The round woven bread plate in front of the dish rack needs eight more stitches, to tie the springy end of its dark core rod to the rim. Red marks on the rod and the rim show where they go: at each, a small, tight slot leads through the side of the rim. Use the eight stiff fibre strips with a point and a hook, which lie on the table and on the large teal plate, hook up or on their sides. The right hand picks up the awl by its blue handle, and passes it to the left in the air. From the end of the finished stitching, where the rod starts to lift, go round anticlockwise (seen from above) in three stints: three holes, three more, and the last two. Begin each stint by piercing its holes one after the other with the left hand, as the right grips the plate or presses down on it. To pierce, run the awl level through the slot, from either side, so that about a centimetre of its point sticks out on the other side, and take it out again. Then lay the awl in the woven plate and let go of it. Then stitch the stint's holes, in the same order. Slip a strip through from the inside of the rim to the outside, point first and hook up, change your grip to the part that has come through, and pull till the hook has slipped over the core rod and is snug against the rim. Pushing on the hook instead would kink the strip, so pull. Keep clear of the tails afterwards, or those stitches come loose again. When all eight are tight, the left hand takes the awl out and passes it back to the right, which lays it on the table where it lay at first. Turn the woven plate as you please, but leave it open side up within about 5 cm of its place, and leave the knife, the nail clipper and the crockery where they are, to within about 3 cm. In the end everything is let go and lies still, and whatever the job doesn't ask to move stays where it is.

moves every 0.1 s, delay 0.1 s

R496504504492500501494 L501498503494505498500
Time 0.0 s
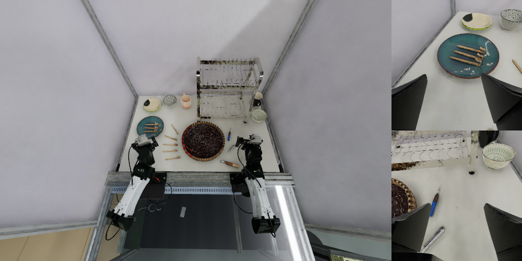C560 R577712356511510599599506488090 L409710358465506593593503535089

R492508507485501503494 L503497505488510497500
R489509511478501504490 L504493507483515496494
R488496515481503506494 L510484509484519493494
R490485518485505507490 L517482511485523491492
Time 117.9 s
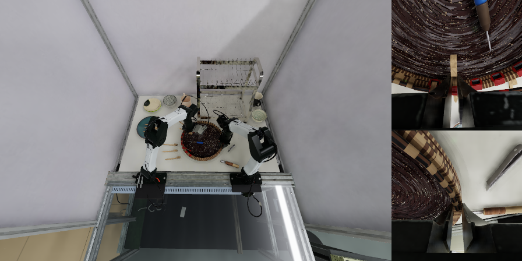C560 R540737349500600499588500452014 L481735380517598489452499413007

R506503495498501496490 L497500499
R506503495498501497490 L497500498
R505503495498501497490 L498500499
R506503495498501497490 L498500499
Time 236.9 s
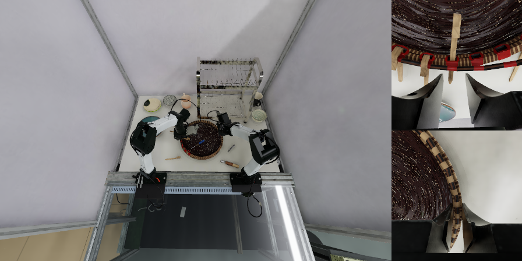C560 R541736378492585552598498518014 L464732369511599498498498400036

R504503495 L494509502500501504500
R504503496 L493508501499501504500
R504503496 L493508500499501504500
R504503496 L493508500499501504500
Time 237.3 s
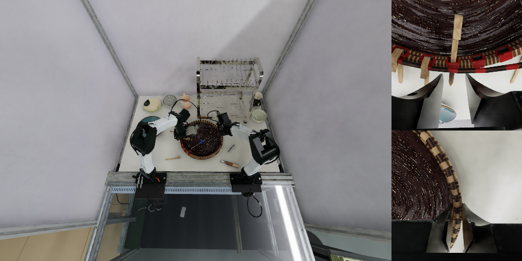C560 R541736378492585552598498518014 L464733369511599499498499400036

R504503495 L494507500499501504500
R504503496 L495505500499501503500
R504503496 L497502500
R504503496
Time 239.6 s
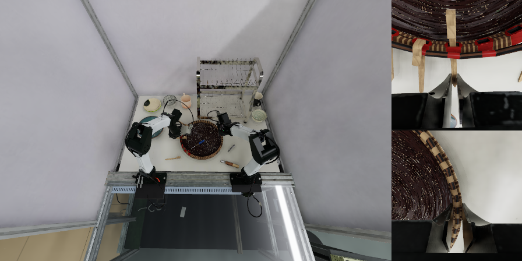C560 R541736378492585552598498518014 L455736370522598497498497400007

R504503495 L484499500
R504503495 L485499500
R504503496 L486499500
R504503496 L485498499
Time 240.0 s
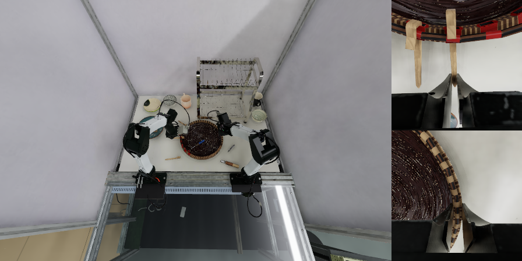C560 R541736378492585552598498518014 L451736370524597496497497400007

R504503495 L486498499
R504503495 L487498499
R504503496 L487498498
R504503496 L484499498
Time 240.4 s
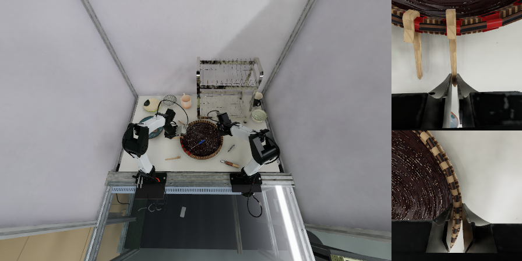C560 R541736378492585552598498518014 L450736370525597496496497400007

R504503495 L483499498
R504503495 L485499498
R504503495498500498490 L488498498
R504503495 L488498497501499503494
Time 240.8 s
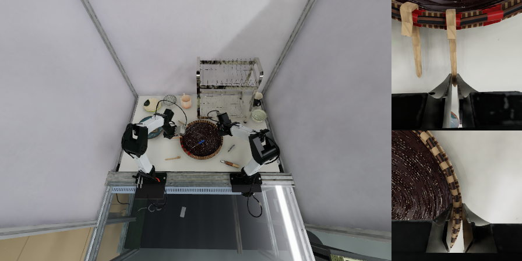C560 R541736378492585552598498518014 L448737371526596497496498400007

R504503495498500498490 L488498497501499503494
R504503495 L488498497501499503494
R504503495498500498490 L488498497500499503494
R504503495498500498490 L488498497500499503494
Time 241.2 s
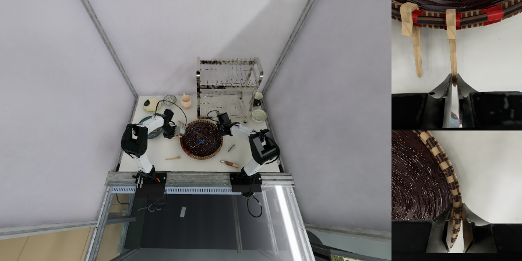C560 R541736379491585552598499518014 L448737371527596498495499400007

R505503495498501497490 L489498497499499504494
R506503495498501497490 L491498497499499504494
R507503495498501497490 L492498497499499504494
R507503495498501497490 L492498497499499504494
R507503495498501497490 L493498497499499504514
R507503495498501497490 L495498498499499504508
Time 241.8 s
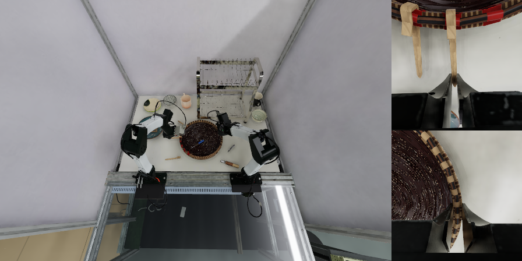C560 R540736379491585553598500518014 L447737371527596498495499400008

R507503495498501497490 L496498499499499504520
R507503495498501497490 L509498502500500499510
R507503495498501497490 L517489504501501495509
R507503495498501497490 L519481506502501493500
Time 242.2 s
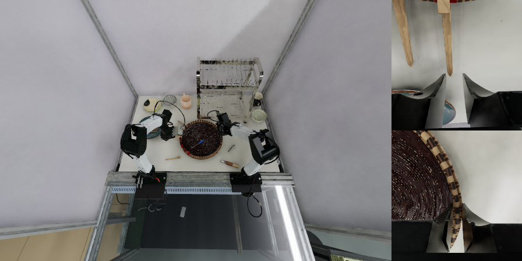C560 R540736379491585553598500518014 L441737369517598496498496400027

R507503495498501497490 L521473506503501493500
R507503495498501497490 L523467508504501492500
R507503495498501497490 L528472494504499492500
R507503495498501497490 L533480479503498491500
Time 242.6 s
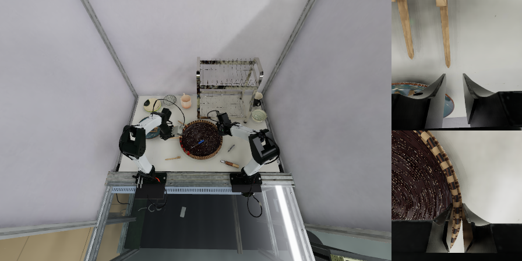C560 R540736379491585553598500518014 L441730369517598497499497400027

R507503495498501497490 L532489477502498491500
R507503495498501497490 L534497468500497491500
R507503495498501497490 L534501467500496491500
R507503495498501497490 L534503467500495491500
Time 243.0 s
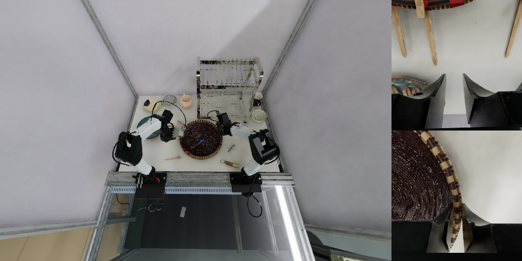C560 R540736379491585553598500518014 L444728358517598498501497400027

R507503495498501497490 L537501467502495490500
R507503495498501497490 L538499471503494490500
R507503495498501497490 L537501472502494490500
R507503495498501497490 L533500482502496490500
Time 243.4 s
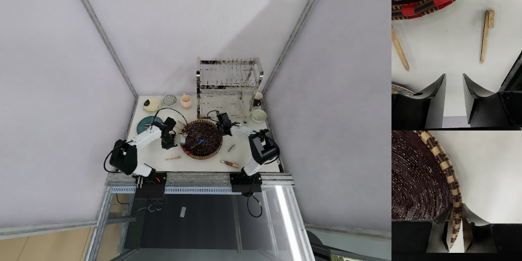C560 R540736379491585553598500518014 L447728347518598498504498400027

R507503495498501497490 L531501487501496490505
R507503495498501497490 L529501489501496491506
R507503495498501497490 L529501488501497491500
R507503495498501497490 L529500488501498491500
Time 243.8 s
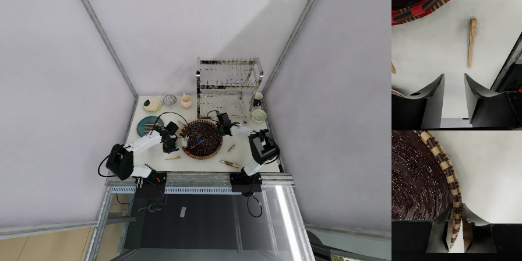C560 R540736379491585553598500518014 L450729340518598500508498400032

R507503495498501497490 L528500490501498490500
R507503495498501497490 L527500493501498491500
R507503495498501497490 L527500493501499491500
R507503495498501497490 L527500494501500491500
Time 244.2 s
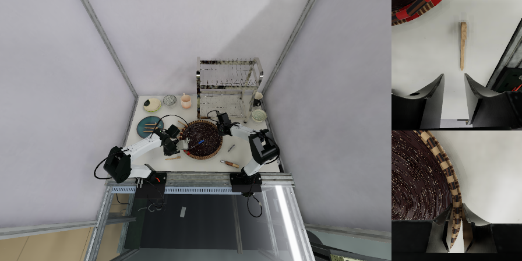C560 R540736379491585553598500518014 L451729337518598501510499401032

R507503495498501497490 L527500493501500491500
R507503495498501497490 L525500495500500491500
R507503495498501497490 L525500497500500491500
R507503495498501497490 L523500500500501491500
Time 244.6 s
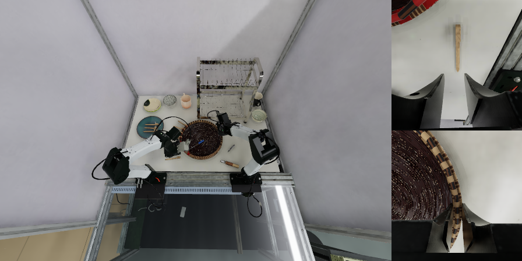C560 R540736379491585553598500518014 L452729335518598502512500401032

R507503495498501497490 L523500500500501491500
R507503495498501497490 L523499501500502491500
R507503495498501497490 L523499501500502490500
R507503495498501497490 L522499501500502491500
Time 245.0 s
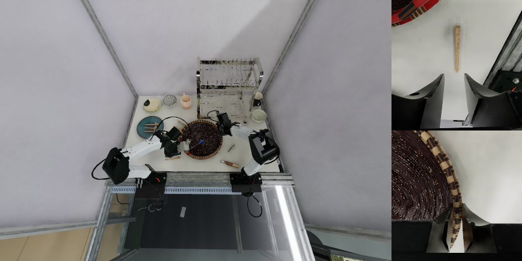C560 R540736379491585553598500518014 L453729335520598503512500401032

R507503495498501497490 L518499500499501492500
R507503495498501497490 L513500499499501494500
R507503495498501497490 L507500499499501497500
R507503495498501497490 L503501499
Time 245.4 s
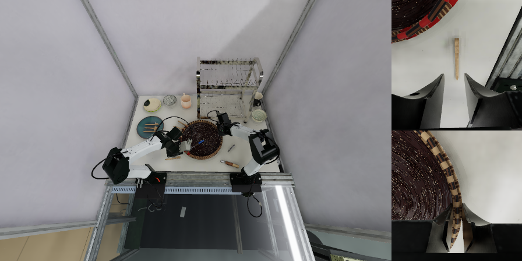C560 R540736379491585553598500518014 L458728335527596502511499401032

R507503495498501497490
R507503495498501497490
R507503495498501497490 L498501500
R507503495498501497490 L498501500
R507503495498501497490 L498501500
R507503495498501497490 L498500500
